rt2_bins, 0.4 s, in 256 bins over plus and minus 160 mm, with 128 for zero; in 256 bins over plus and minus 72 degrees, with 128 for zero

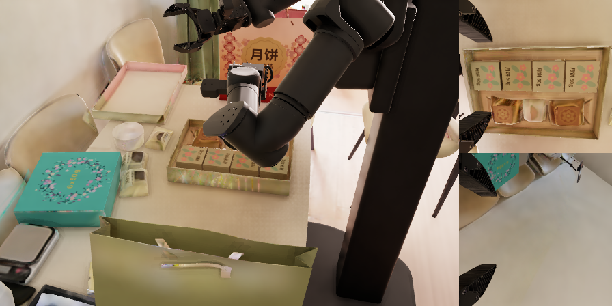R 530 -175 406, 82 58 1, 44 -63 65, 105. L 231 17 187, 1 -24 -97, 1 -97 24, 105. Camera 81 1059 966, 15 -76 -63, -98 -19 0

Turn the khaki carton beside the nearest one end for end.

1 128 128 128 128 128 128 0 128 128 128 128 128 128 1
